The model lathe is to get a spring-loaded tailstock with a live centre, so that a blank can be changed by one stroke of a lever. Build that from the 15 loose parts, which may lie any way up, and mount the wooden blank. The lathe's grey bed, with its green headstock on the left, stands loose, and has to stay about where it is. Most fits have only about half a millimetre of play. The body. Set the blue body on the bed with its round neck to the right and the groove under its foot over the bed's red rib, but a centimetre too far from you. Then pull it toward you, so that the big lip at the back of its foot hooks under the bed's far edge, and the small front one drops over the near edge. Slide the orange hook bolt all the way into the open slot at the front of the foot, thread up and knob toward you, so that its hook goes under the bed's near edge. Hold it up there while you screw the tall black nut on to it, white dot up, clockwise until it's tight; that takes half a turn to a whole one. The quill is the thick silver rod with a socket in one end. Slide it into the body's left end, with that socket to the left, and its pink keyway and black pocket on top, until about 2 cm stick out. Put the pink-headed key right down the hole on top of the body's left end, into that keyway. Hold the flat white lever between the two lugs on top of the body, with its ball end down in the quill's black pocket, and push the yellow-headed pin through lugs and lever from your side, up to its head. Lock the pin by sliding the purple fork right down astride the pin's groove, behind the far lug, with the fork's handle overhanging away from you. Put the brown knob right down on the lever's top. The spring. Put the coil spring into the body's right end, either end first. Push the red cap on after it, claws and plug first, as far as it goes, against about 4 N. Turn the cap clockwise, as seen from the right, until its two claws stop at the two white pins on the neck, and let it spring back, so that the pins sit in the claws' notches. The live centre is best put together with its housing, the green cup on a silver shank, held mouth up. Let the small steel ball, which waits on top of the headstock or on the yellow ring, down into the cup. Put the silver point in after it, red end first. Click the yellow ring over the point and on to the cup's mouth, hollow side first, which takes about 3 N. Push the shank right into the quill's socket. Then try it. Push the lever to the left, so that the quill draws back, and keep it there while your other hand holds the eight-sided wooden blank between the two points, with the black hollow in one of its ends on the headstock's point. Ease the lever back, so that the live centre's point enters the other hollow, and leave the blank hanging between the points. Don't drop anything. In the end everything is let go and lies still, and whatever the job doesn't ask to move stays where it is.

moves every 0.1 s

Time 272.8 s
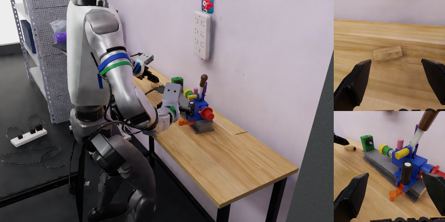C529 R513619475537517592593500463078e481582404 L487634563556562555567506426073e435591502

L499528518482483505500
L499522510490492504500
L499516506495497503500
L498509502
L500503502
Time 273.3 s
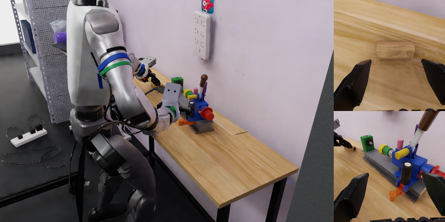C529 R513619475537517592593500463078e481582404 L487641566547571552575499433073e443591508

hold
L501498501
L501498501
L501498501
hold
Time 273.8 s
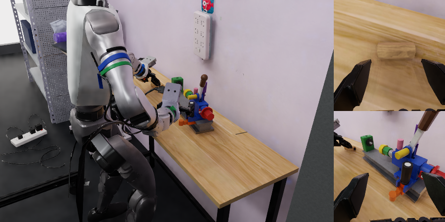C529 R513619475537517592593500463078e481582404 L487641567547571552575499433073e443591508

hold
hold
hold
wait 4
L504505504501500500500
L508510509
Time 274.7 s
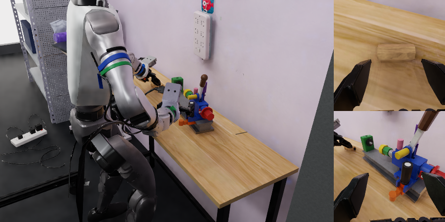C529 R513619475537517592593500463078e481582404 L488641568548570553574500433073e443590509

L510514510
L508516509
L505514506
L504512505
L503509502
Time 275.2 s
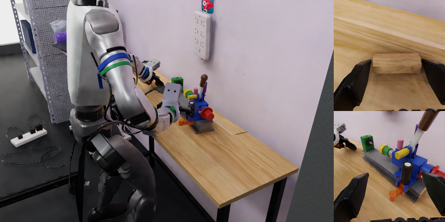C529 R513619475537517592593500463078e481582404 L491646571548570553574500433073e449588515

L502506502
L501503500500500501493
L501501500500500501493
L502500500500500501495
L503500500
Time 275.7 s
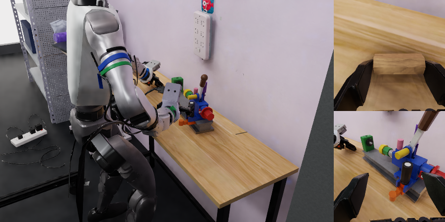C529 R513619475537517592593500463078e481582404 L491647572547571553574500433066e450587517

L503500499
hold
L500501500500500500460
L500500500500500500460
L501500500500500500460
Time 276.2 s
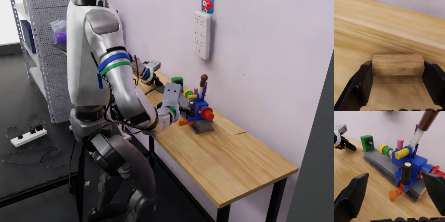C529 R513619475537517592593500463078e481582404 L492647572547571553574501433060e450587517

L501500499500500500460
L501500499500500500460
hold
hold
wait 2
L500498500
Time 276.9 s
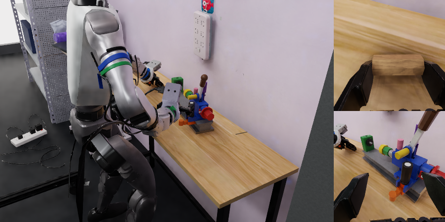C529 R513619475537517592593500463078e481582404 L492647572547571553574501433060e450587517

L500496500
L499492500
L498490500
L499484500
L500480500500501500490
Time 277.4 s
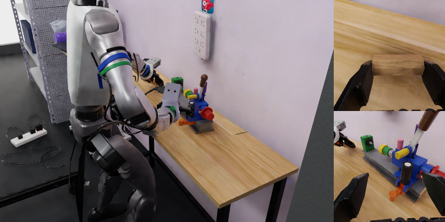C529 R513619475537517592593500463078e481582404 L491643572546571553575501434060e447588514

L500473490500511500490
L500469480500521500490
L501472458500529499490
L503477442500532499490
L503487430501533499490
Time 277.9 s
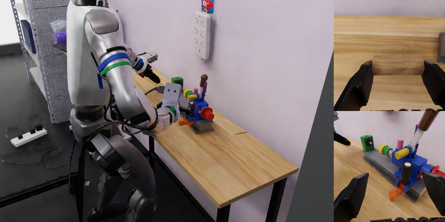C529 R513619475537517592593500463078e481582404 L490634557560572535549501413060e435590509

L503496425500533498490
L503511429500535498490
L503520435501537497490
L502528457500529498490
L498531476500520500490
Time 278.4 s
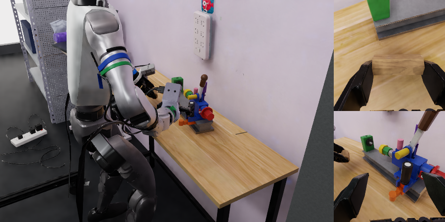C529 R513619475537517592593500463078e481582404 L491640531571570503503501400060e425589504

L497525491499509501490
L496518496500504501490
L495510499
L496505500
L496502501
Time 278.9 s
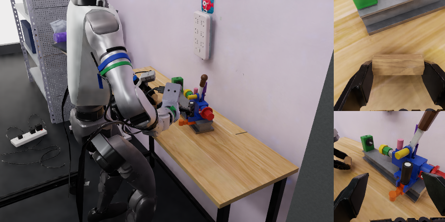C529 R513619475537517592593500463078e481582404 L491645529571570498497501400060e427589506

L497502501
L497502501
L496502501
L497501501
L497501501
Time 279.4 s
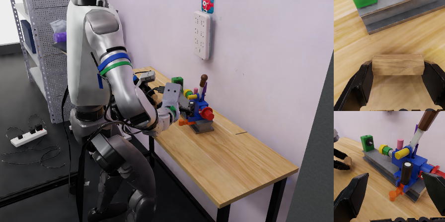C529 R513619475537517592593500463078e481582404 L490645529571570498497501400060e427589506

L498501501
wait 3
L499502500
L499505500
L499506501499500500490
L500507501
L502503501
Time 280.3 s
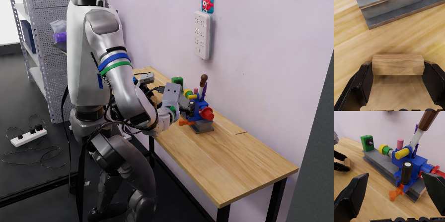C529 R513619475537517592593500463078e481582404 L489647530571570498496501400060e427589507

L500500500
L500500500500500500490
L500499500
hold
hold
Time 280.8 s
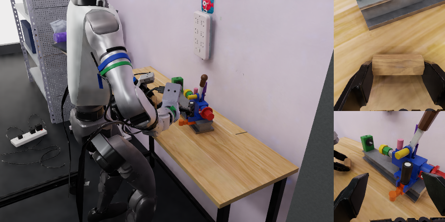C529 R513619475537517592593500463078e481582404 L489647530571570498496501400060e427589507

L500499499500500500514
L500499499500500500511
L501499499500500500509
L501500499
hold
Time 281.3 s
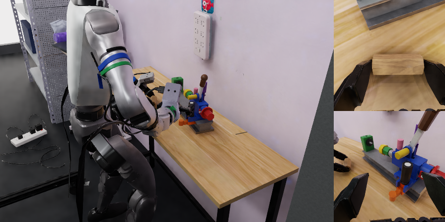C529 R513619475537517592593500463078e480582405 L489647530571570498496501400070e427589506

hold
R502496501504503501500 L498497500
R503492503508506501500 L495495500
R510478502515511502478 L489489500
R518466501520516503478 L485485501
R526457499524518504467 L490484502503505501500
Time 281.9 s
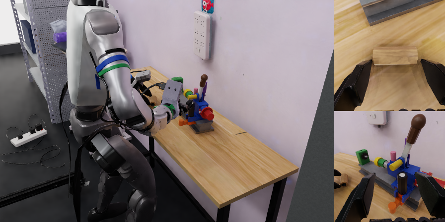C529 R516612476548503588587509452053e478584406 L485644530570571498496501400070e423588506

R529453500525519505478 L497486502505511503500
R529464502522517504488 L500489501508515506500
R526476505518514504500 L500492499509517508500
R520487508510508502500 L501491499510519509500
R517493508504505501500 L501491499510520510500
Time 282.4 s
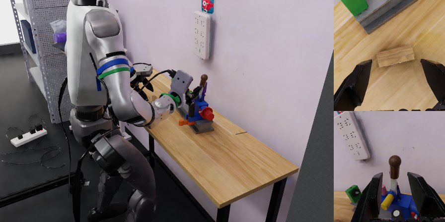C529 R527600477565485574575528440037e478587410 L485639530562578491472511405070e422585512

R509497506 L502490499511523512493
R504499504 L502489499512525513493
R502499501 L503489500514528515488
R501498502 L503489500514530516492
R501498502 L503491500514532517487
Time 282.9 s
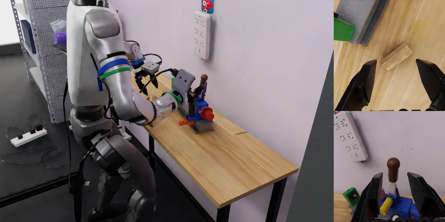C529 R528600478566485573574528439037e479587411 L487634529540590485433518428055e427581523

R501498502 L502493500514532517491
R501498502 L501497501514533517488
L500500502514533517492
L498504503514534516494
L498506504514534515500
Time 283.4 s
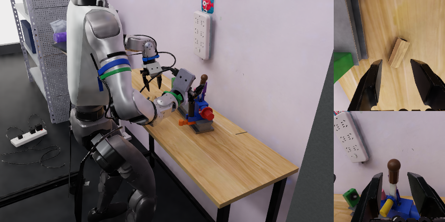C529 R528600479566485573574528439037e479587412 L489632528515598489406511469041e438577531

L496510505512531512500
L496513506511527509500
L497516507507516505500
L500517507505507502500
L503511505
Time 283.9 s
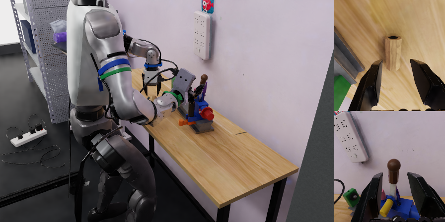C529 R528600479566485573574528439037e479587412 L486639529499600499400499503040e444576532

L504503504
L505498505
L506498504
L506498504
L506497504
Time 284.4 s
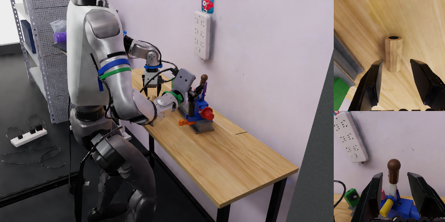C529 R528600479566485573574528439037e479587412 L487640529500600500400499504040e445576532

L504498503
L503498502
L502499501
hold
hold
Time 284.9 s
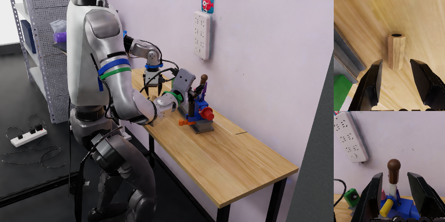C529 R528600479566485573574528439037e479587412 L488639530501600501400501503040e445576531

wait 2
L499507501
L499514501500501501500
L499519501
L498520501
L497517501
